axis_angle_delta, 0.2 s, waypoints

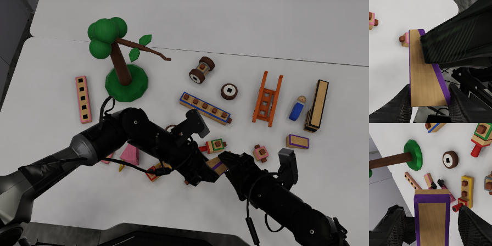R 260 -97 230, 53 61 -59, -46 -37 -81, 47. L 244 -58 222, -15 -76 -63, -72 -35 60, 32. Camera 108 -23 870, 34 5 -94, 15 -99 0

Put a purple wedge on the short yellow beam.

right position: 0.4 0.2 -0.2; rotation: 0.31 -0.83 -0.46 0.9
left position: 0.0 0.0 0.0; gripper: 2.0
